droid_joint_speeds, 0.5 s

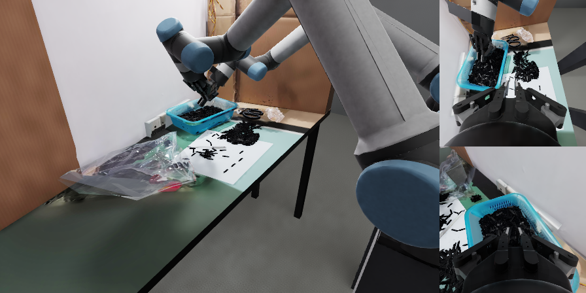R joints -183 -26 66 -152 -56 -55, 863 -81 95, 34 54 -77, 85 -53 0, 19. L joints -198 -46 84 -140 -121 68, 709 72 203, 0 -55 -84, -100 0 0, 15. Camera 87 813 549, 52 -69 -50, -80 -60 0

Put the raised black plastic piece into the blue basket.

[0.00, -0.02, 0.01, 0.01, 0.00, 0.00, 0.78, 0.00, 0.00, 0.00, 0.00, 0.00, 0.00, 0.83]
